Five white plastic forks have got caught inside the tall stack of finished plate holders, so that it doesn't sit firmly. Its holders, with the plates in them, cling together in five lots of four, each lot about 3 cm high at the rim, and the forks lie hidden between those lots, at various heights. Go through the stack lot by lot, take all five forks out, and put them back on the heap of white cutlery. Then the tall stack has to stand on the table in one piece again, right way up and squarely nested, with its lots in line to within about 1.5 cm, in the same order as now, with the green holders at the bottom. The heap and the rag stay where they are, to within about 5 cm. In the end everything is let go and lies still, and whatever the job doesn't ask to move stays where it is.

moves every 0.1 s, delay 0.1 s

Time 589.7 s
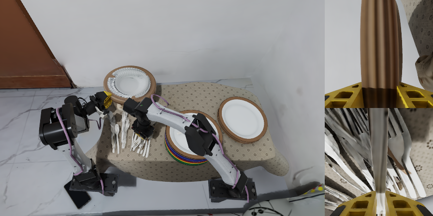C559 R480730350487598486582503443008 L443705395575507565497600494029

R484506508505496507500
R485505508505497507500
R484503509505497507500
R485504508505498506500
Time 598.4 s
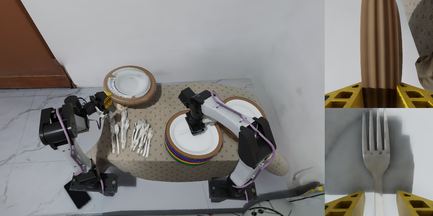C559 R542716355502600499532498405033 L443705395575507565497600494029

R498510501
R499508501
R499506501
R500506500
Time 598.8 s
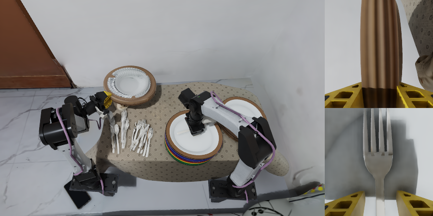C559 R542717355502600499532499405033 L443705395575507565497600494029

R500506500
R500506500
R500506500
R499505500
R499505500
R500505500
R500505500
R500505500
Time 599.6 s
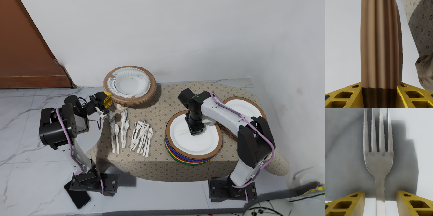C559 R541717355502600499532498405033 L443705395575507565497600494029

R500505499
R500505500
R500505500
R500505500
R500505500
R500503500499500500494
R500501500499500500494
R500501500499500500489
R499501500499500500489
R499501500499500500489
